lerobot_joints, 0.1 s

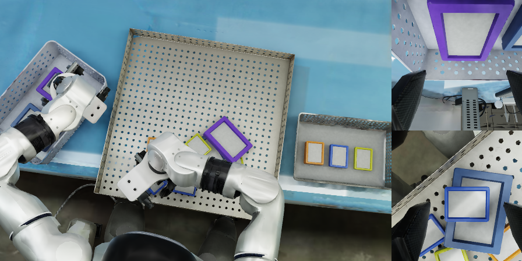R joints -80 -14 81 3 9 27 72, 175 74 51, -31 17 -94, 56 83 -3, 72. L joints -73 72 -84 4 29 19 -73, 318 321 95, 21 55 -81, -93 36 1, 78. Camera 135 -35 966, 19 5 -98, 25 -97 0
{"right_j1.pos": -80.4, "right_j2.pos": -13.7, "right_j3.pos": 80.5, "right_j4.pos": 3.0, "right_j5.pos": 9.0, "right_j6.pos": 27.2, "right_j7.pos": 71.5, "right_grip.pos": 84, "left_j1.pos": -72.7, "left_j2.pos": 72.4, "left_j3.pos": -83.7, "left_j4.pos": 3.8, "left_j5.pos": 29.4, "left_j6.pos": 18.7, "left_j7.pos": -73.5, "left_grip.pos": 92}

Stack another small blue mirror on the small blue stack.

{"right_j1.pos": -77.9, "right_j2.pos": -13.1, "right_j3.pos": 82.5, "right_j4.pos": 7.2, "right_j5.pos": 7.5, "right_j6.pos": 23.1, "right_j7.pos": 69.5, "right_grip.pos": 85, "left_j1.pos": -72.7, "left_j2.pos": 72.4, "left_j3.pos": -83.7, "left_j4.pos": 3.8, "left_j5.pos": 29.4, "left_j6.pos": 18.7, "left_j7.pos": -73.5, "left_grip.pos": 92}
